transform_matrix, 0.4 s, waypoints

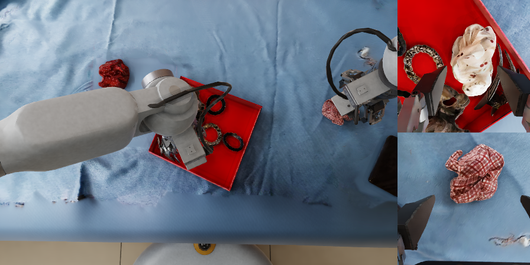R 517 -366 92, 5 -9 -99, 90 44 0, 90. L 408 41 66, -10 -4 -99, -44 90 0, 59. Camera 293 -7 856, 19 2 -98, 1 -100 -2
right matrix: -0.438 0.898 0.048 0.517 0.893 0.441 -0.094 -0.366 -0.105 0.001 -0.994 0.092; gripper: 0.090
left matrix: -0.895 -0.436 -0.097 0.408 -0.434 0.900 -0.043 0.041 0.106 0.003 -0.994 0.066; gripper: 0.059

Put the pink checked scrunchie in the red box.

right matrix: -0.436 0.899 0.043 0.517 0.895 0.438 -0.082 -0.364 -0.092 0.002 -0.996 0.093; gripper: 0.091
left matrix: -0.895 -0.436 -0.093 0.411 -0.434 0.900 -0.042 0.041 0.102 0.002 -0.995 0.101; gripper: 0.060
